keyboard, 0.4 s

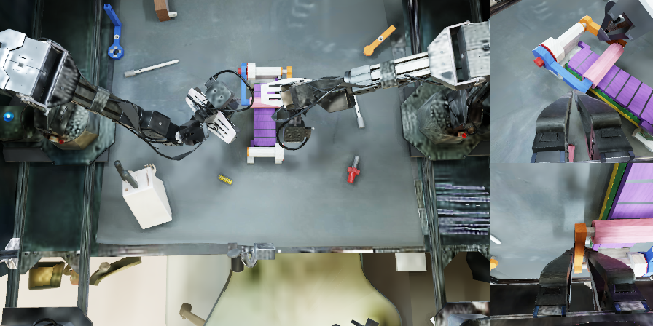R 103 972 372, 0 92 40, -100 0 -1, 11. L -31 975 338, 60 57 56, 69 -1 -73, 0. Camera 1039, -1 98 18, 100 1 0

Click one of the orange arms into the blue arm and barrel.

R> a6 r3 k3 x11
